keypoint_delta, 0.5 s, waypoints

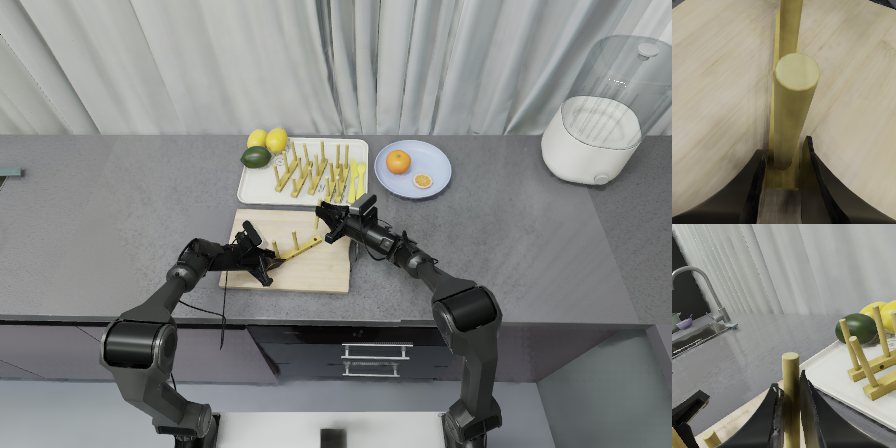R -54 802 579, -84 1 55, 52 33 79, 8. L -173 908 503, 59 71 37, 53 0 -85, 18. Camera 942, -2 83 56, 100 3 0

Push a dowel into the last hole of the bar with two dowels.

R498543492504501507495495494 L503502498492500511512500482
